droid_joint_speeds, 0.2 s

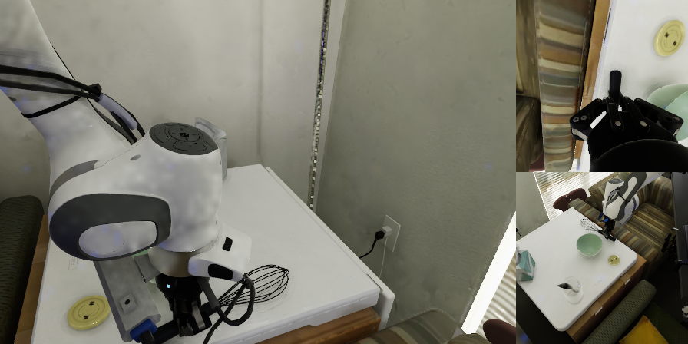R joints -4 44 -1 -114 28 159 -11, 585 -55 24, 5 14 -99, 36 92 15, 18. Camera 328 -347 492, 75 48 -45, 55 -83 4

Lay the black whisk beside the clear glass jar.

[0.25, -0.61, -0.17, -0.32, -0.12, -0.28, 0.18, 1.00]
